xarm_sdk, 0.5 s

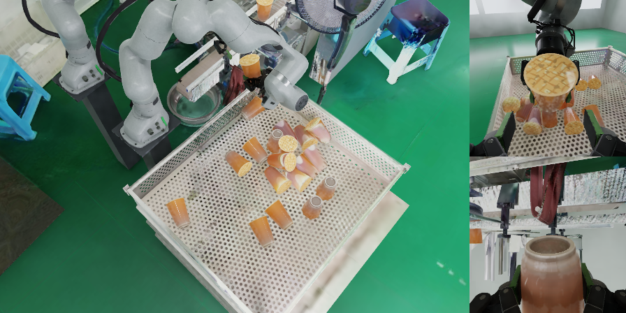R 400 -456 148, 24 88 -41, -97 25 -3, 69. L 423 -371 198, -23 -96 -17, -97 24 0, 88. Camera -459 -1096 1399, 36 30 -88, 65 -76 0
right.set_servo_cartesian([400.4, -455.9, 148.4, -176.2, 65.5, -100.9])
right.set_gripper_position(669)
left.set_servo_cartesian([423.1, -370.8, 197.7, 178.5, -80.0, -102.2])
left.set_gripper_position(850)

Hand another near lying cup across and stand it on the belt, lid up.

right.set_servo_cartesian([398.9, -453.7, 156.2, -180.8, 66.1, -104.7])
right.set_gripper_position(275)
left.set_servo_cartesian([421.9, -369.6, 200.3, 178.8, -79.9, -102.6])
